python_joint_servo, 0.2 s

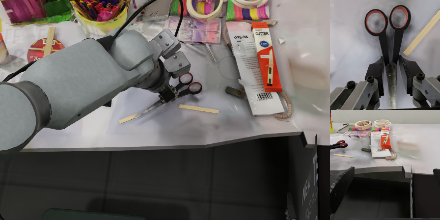R joints -102 77 34 126 13 -11 -5, 413 -206 138, 94 16 -30, 15 -99 -3, 100. L joints -33 -74 109 -61 -102 29 18, 638 89 34, 19 -24 -95, -77 -64 1, 19. Camera 153 58 1113, 38 3 -92, 9 -100 0
right.servo_j([-1.785, 1.348, 0.599, 2.197, 0.227, -0.184, -0.092])
right.gripper.move(0.100)
left.servo_j([-0.584, -1.288, 1.909, -1.070, -1.775, 0.514, 0.315])
left.gripper.move(0.019)

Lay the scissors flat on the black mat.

left.servo_j([-0.645, -1.229, 1.991, -1.055, -1.570, 0.380, 0.544])
left.gripper.move(0.000)
